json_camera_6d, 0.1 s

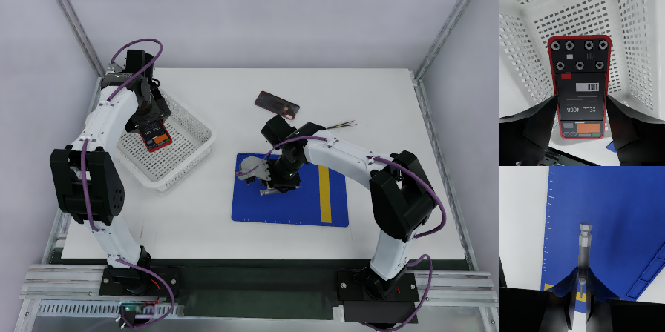R 90 64 965, -32 52 79, -15 -85 50, 14. L -285 -121 968, -24 6 97, 87 -44 24, 72. Camera 946, -1 -48 -88
{"right": {"position": [0.090, 0.064, 0.965], "rotation": [-0.934, -0.047, -0.353, -0.148, -0.850, 0.505], "gripper": 0.014}, "left": {"position": [-0.285, -0.121, 0.968], "rotation": [-0.440, -0.896, -0.053, 0.866, -0.439, 0.237], "gripper": 0.072}}

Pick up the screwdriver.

{"right": {"position": [0.088, 0.056, 0.950], "rotation": [-0.926, -0.053, -0.374, -0.149, -0.858, 0.491], "gripper": 0.000}, "left": {"position": [-0.285, -0.121, 0.968], "rotation": [-0.440, -0.896, -0.052, 0.866, -0.439, 0.237], "gripper": 0.060}}
